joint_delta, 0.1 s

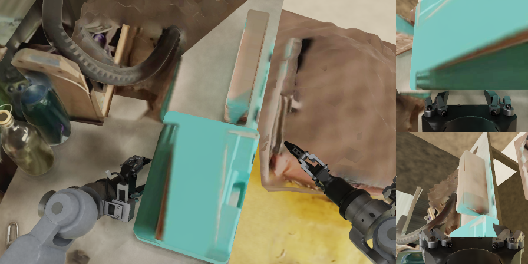R joints -18 18 -40 94 131 -17 -14, 564 -227 165, 66 64 -39, 2 -53 -85, 89. L joints 62 -69 -12 -109 61 15 54, 500 107 30, 63 -28 -73, -76 0 -65, 68. Camera 146 -95 1024, 44 9 -89, 20 -98 0

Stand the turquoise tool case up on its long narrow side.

R457491484482506509415501 L492484521501507503503499
